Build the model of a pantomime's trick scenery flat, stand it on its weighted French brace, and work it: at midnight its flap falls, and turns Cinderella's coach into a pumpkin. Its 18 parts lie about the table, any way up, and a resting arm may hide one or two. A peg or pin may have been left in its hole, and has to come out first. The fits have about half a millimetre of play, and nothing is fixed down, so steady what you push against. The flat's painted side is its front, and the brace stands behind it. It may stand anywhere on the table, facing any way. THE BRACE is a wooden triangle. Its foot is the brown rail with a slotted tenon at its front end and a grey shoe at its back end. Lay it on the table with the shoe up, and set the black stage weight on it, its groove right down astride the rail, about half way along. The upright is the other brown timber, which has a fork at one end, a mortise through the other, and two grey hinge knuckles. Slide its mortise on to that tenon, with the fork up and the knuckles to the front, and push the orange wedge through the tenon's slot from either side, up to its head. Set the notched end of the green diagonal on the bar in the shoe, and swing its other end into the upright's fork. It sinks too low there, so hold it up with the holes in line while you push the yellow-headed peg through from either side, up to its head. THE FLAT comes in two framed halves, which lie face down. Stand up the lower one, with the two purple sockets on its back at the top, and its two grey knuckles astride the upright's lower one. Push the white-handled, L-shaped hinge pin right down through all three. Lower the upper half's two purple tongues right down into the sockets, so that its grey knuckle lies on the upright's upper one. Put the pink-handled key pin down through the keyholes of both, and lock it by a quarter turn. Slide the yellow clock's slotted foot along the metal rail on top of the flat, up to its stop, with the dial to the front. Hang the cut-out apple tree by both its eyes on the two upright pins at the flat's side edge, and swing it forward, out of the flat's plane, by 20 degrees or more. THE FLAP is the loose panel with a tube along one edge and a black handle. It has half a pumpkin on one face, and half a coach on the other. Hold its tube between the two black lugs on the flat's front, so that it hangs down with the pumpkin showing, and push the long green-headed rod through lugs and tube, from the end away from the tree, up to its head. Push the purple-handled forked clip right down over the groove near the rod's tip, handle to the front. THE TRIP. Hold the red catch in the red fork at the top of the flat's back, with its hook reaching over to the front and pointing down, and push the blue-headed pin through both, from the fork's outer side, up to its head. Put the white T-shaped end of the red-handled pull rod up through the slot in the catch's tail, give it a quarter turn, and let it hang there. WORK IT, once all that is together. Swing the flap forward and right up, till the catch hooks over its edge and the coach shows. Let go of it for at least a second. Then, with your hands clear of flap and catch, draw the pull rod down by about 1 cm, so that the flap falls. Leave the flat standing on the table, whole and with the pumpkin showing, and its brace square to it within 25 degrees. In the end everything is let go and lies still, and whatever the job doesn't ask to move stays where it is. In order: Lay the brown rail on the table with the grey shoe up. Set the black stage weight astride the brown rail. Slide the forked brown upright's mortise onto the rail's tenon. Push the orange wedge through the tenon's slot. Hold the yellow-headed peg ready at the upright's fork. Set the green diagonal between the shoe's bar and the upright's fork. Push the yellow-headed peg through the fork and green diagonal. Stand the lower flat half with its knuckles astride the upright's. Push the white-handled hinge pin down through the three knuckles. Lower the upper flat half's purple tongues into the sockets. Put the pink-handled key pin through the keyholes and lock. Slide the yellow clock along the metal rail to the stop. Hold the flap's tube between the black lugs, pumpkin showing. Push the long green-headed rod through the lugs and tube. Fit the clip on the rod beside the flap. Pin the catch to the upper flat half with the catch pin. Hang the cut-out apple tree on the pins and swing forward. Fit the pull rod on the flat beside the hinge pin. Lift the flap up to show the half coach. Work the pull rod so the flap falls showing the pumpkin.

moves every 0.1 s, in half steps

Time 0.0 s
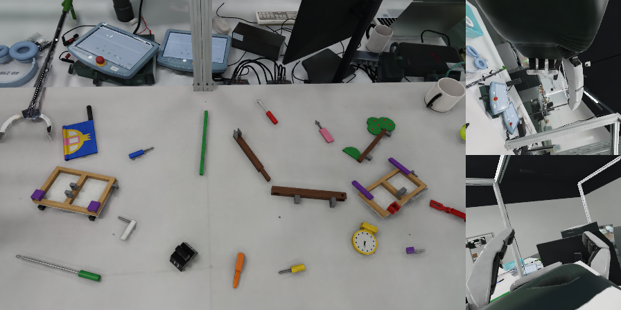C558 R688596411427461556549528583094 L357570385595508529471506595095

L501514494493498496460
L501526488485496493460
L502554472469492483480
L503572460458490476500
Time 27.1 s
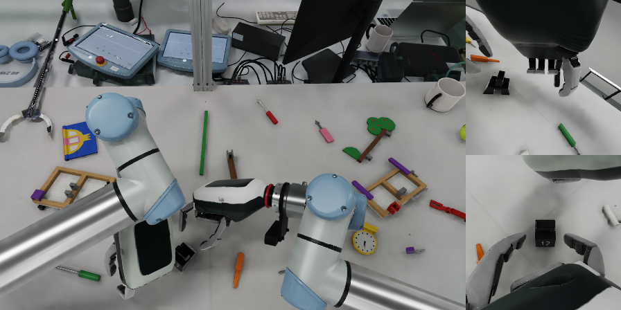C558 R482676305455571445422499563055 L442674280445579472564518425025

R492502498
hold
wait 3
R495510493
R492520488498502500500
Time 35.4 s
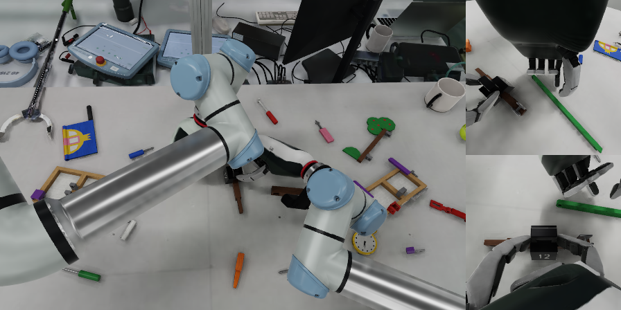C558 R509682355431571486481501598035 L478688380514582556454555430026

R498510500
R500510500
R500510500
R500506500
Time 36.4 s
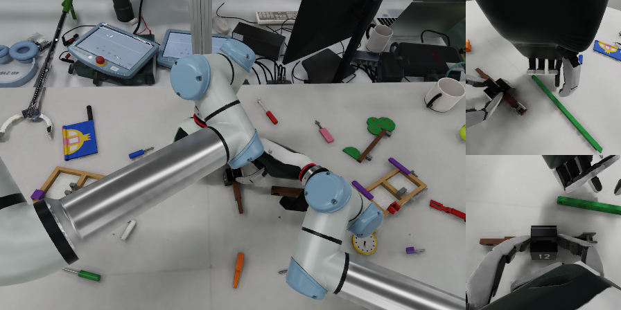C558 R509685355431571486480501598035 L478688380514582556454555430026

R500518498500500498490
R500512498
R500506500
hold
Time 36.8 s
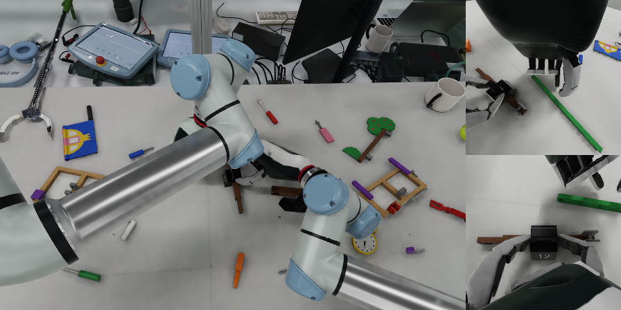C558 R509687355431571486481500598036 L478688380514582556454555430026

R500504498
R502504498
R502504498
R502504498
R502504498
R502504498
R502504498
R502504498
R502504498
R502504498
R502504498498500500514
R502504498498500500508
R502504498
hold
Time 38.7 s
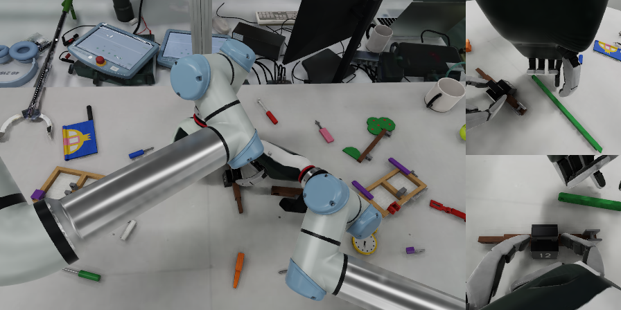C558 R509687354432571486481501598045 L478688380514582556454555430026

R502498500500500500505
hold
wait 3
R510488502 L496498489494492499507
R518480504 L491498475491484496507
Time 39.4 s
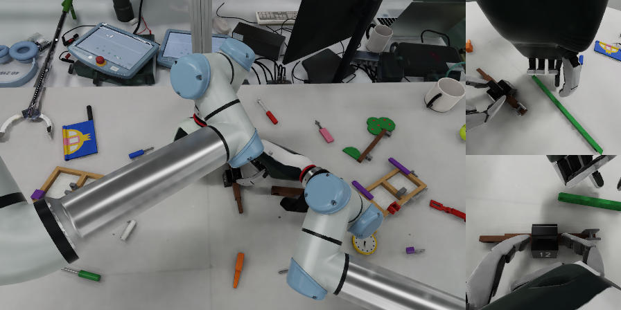C558 R511686355432571486481501598046 L477688379513583554456554428027

R531468507 L488492452483466492506
R537464508 L485490439482454490500
R553466520500506500500 L489488424474438488500
R563472531500510500500 L499486416473430486500
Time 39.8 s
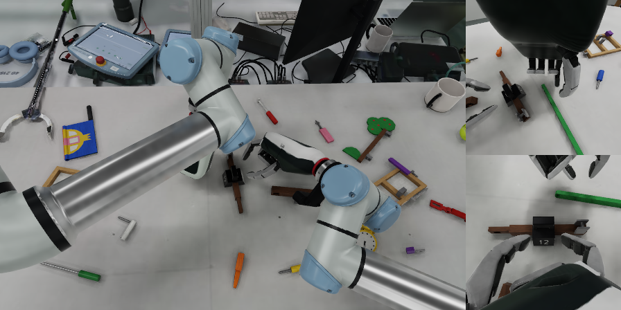C558 R518680357431571487482501598046 L476685368503589546484546412029

R585480552500520502500 L512486412470424487500
R600482566500526502500 L523486417470424489500
R618484576499534504500 L533490426469424491500
R626482578499536504500 L541490429467422491500
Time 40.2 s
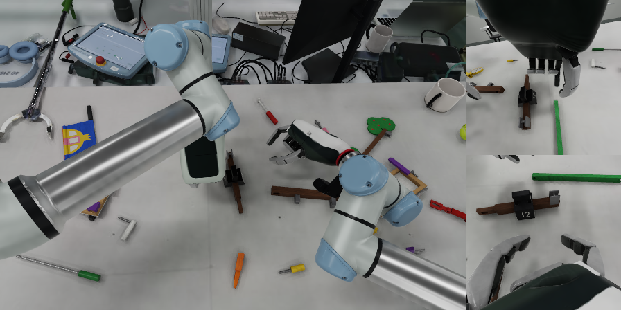C558 R537676369429570498499501600046 L482682353492596526532527409029

R633478573501536504500 L551490440467422491500
R635476572503534505500 L559488448465422490500
R633474563505532505500 L566486462465424492500
R628470560505532505500 L571484469463424492500
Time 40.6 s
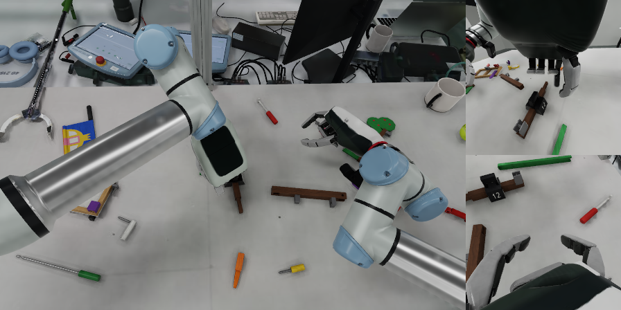C558 R561672381428568515520500598046 L493679344491600500573507432029

R613472546505528503500 L575484484463426494500
R598474539505524503500 L583478488461426491500
R572482527504516501500 L587482505461426491500
R553486520502512500500 L594480509461428489500
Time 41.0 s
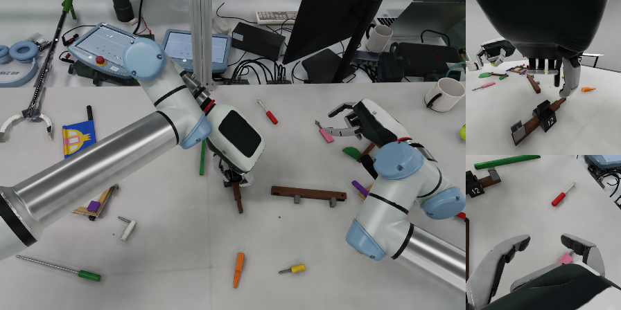C558 R576667387429566526533498594046 L507675343501597478594492468029

R534492512502508500500 L596486520461428489500
R527494508502508502500 L597488524461426489500
R515498506 L599492533461424489500
R508500502 L598494537461424489500
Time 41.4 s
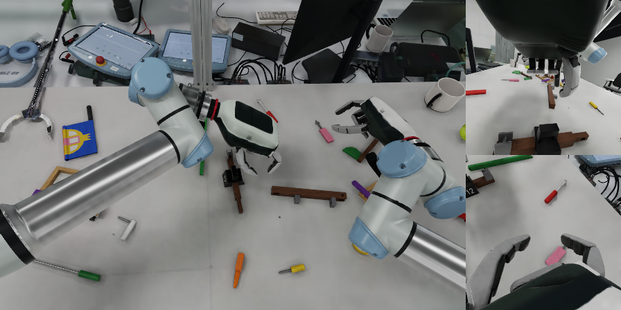C558 R581666389430565530537497593046 L527671349526587459596482524029

L594506538465424490500
L592514535467424492500
L581528523472422498500
L571536514473420502500
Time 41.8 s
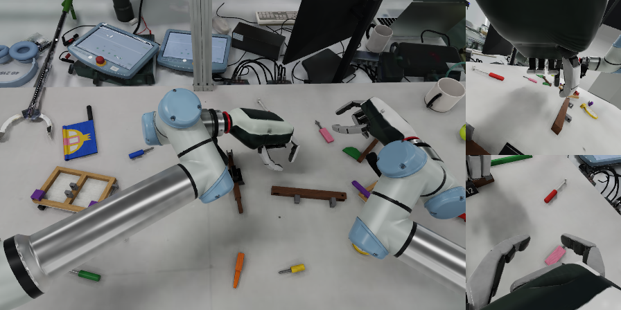C558 R581666389430565530537497593046 L544673355550578462571488569029

L545542492482420508500
L519552478485420513500
L491540459494430519500
L467534454497438522500
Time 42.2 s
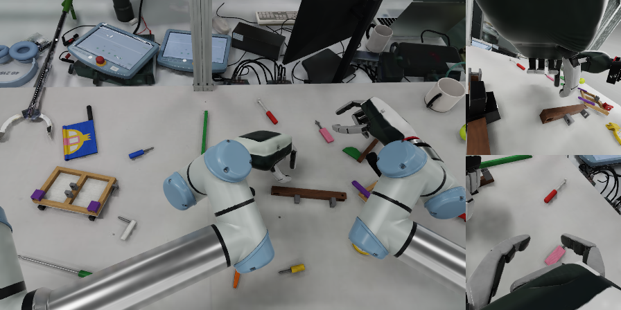C558 R581666389430565530538497593046 L546681352557580482531499595029

L459512454503454521500
L456508459504462517500
L468500470506476512500
L476500478502484509500
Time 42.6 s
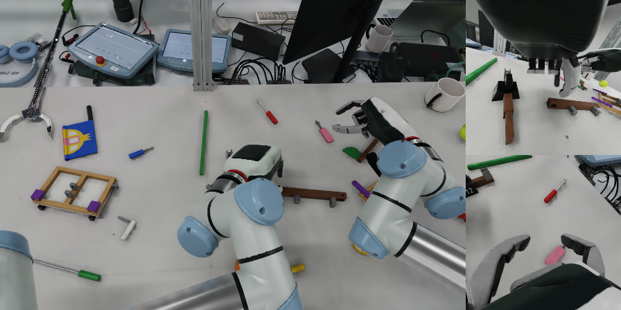C558 R581666389430565530538497593046 L539681346551586497509499600029

L489500487501494504500
L495504493
L503502495
L499506496
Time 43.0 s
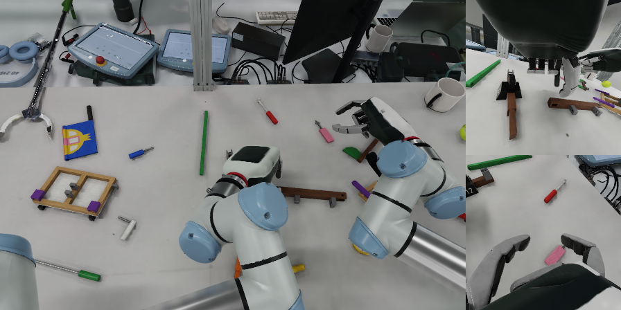C558 R581666389430565530538497593046 L538681345550587498507498600029

L499504496
L499504496
L498504498
L498504498
hold
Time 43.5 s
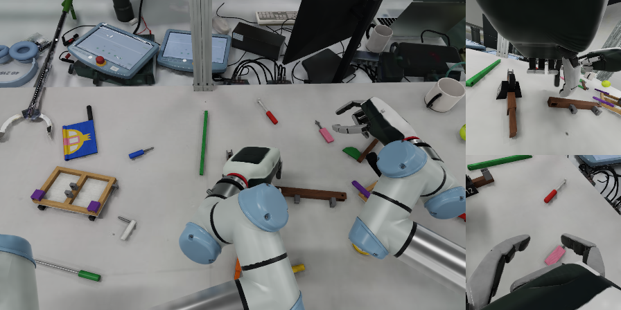C558 R581666389430565530538497593046 L538681344550587498507498600029

hold
hold
hold
L506512501
L510522500498502500500
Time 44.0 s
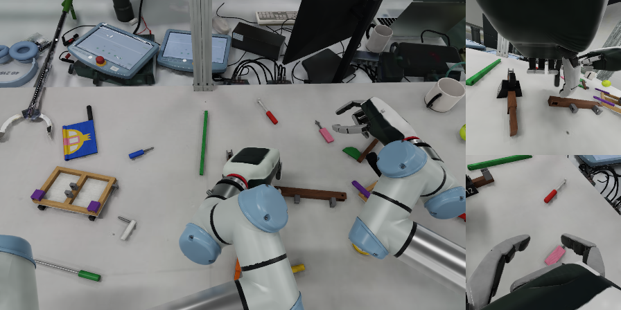C558 R581666389430565530538497593046 L538682344549587498507499600029

L516532500
L523528499498502498500
L522530501
L522530501
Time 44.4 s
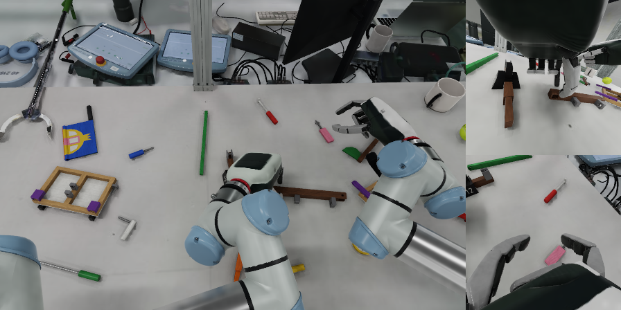C558 R581666389430565530538497593046 L540689344550587497508499600029

L518522500
L516516500
L513508499
L510508500
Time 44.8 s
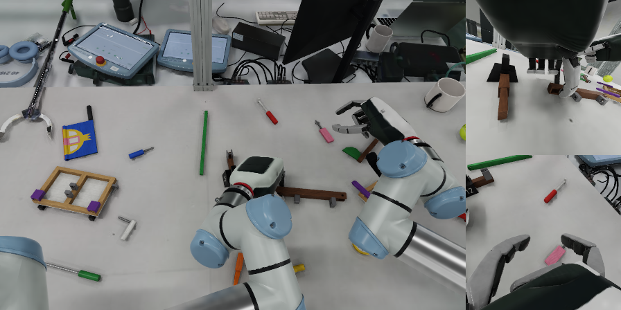C558 R581666389430565530538497593046 L542693344550587497508500600029

L508500502
L506498501
L506494501
L506496501
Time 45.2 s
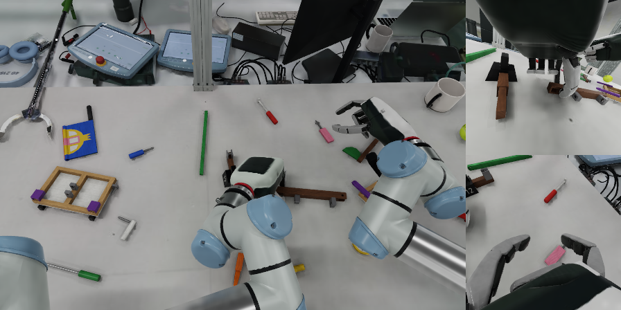C558 R581666389430565530538497593046 L543693344550587497508499600029

L504496501
L502500500500502498495
L502502500500502498495
L502506502498500500488
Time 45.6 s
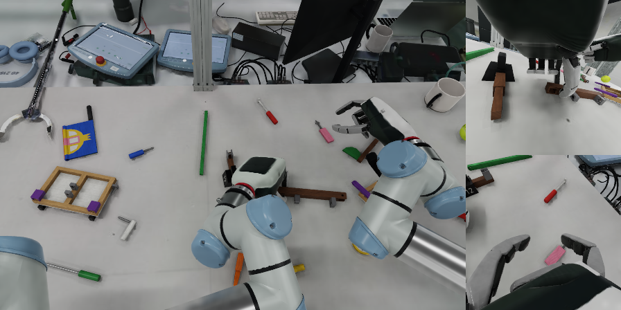C558 R581666389430565530538497593046 L544693344551586496509499600027

L499506506500498502488
L499502504500500500480
L499498504500500500484
L500500500500500500485
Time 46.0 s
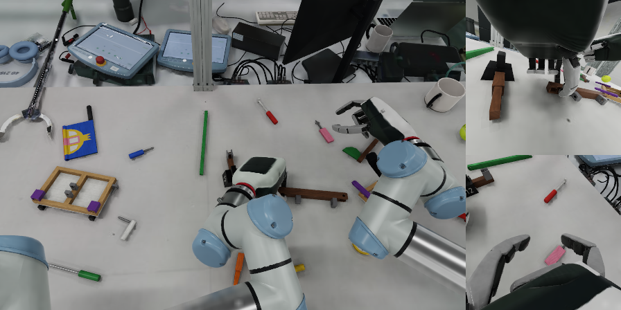C558 R581666389430565530538497593046 L544694344551586496508500600019

L495502503500500502485
L499498504500500500485
hold
hold
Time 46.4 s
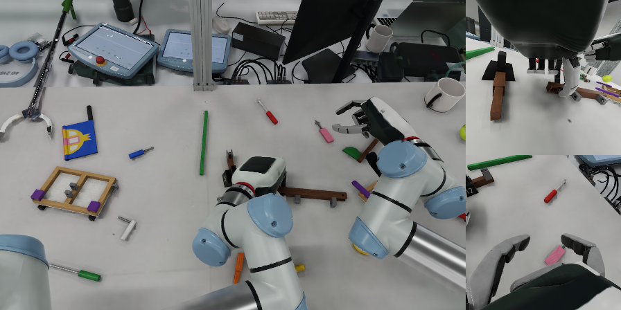C558 R581666389430565530538497593046 L544694345550586496508500600019

hold
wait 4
L500482500
L500462500
L500442498500500498490
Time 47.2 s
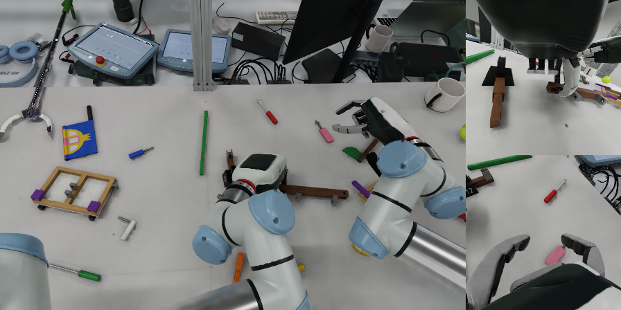C558 R581666389430565530538497593046 L544689345550586496508500600019

L497438497503500497490
L486446491505500487490
L477458484509500477490
L460462479513498462490
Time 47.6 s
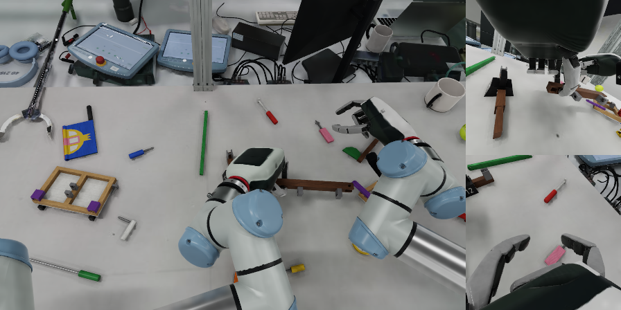C558 R581666389430565530538497593046 L542679344559581500508495600019

L451456472517498455490
R488508491501494494489 L431434472519496445490
R478518481500488490489 L418420473518496440490
R454536459500476482500 L406404472516496440490
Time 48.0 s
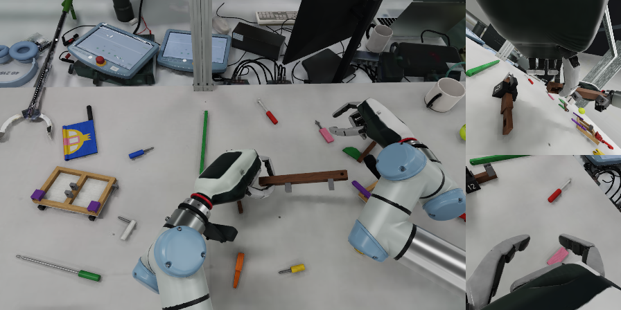C558 R578668387432568527533495594042 L529665339583555509501481598019

R442548442499468475500 L402400470513498443490
R422558421506458466500 L403394468511498451490
R418562410509452461500 L403394468509498453490
R414560402514448458500 L413402470507498461490
